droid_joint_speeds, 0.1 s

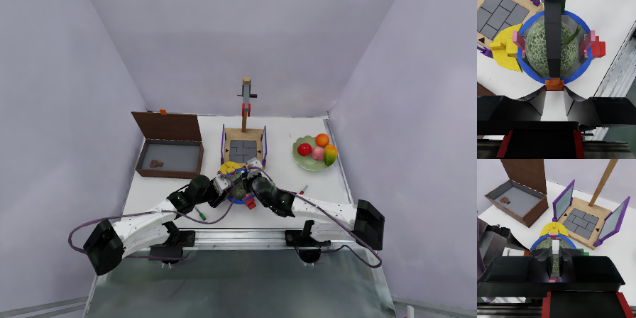R joints 65 69 39 10 32 12, 233 -13 193, 82 49 -31, 51 -86 -2, 12. L joints -47 56 25 -6 10 9, 179 83 98, 41 -70 -59, -86 -50 0, 40. Camera -132 25 973, 50 -2 -87, -1 -100 2

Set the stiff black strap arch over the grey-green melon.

[0.02, 0.06, -0.06, 0.08, 0.08, 0.04, 1.00, 0.00, 0.00, 0.00, 0.00, 0.00, 0.00, 1.00]
